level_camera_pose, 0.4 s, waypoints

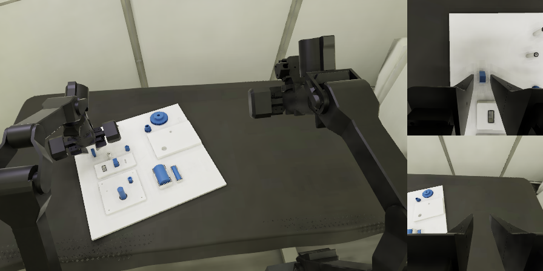R 178 436 499, -11 65 75, 99 0 15, 24. L -344 669 539, -12 95 28, 91 0 41, 25. Camera 707, 0 75 66, 100 0 0
R545609375489565575599500515024 L414667385488595528591500541025

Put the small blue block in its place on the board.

L414669385487595528591500542024
